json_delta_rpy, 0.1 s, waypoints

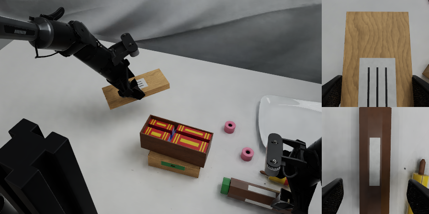R 254 -233 70, 0 25 -97, 100 0 0, 71. L 410 164 123, 39 -44 -81, -75 -67 0, 72. Camera -100 -86 616, 66 23 -72, 32 -95 0

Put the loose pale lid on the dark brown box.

{"right": {"position": {"x": 0.1, "y": 0.6, "z": -0.5}, "rotation": {"roll": 0.0, "pitch": 0.2, "yaw": -0.4}, "grip": 0.70}, "left": {"position": {"x": -15.6, "y": -40.5, "z": 23.7}, "rotation": {"roll": 0.1, "pitch": -0.8, "yaw": -10.8}, "grip": 0.62}}
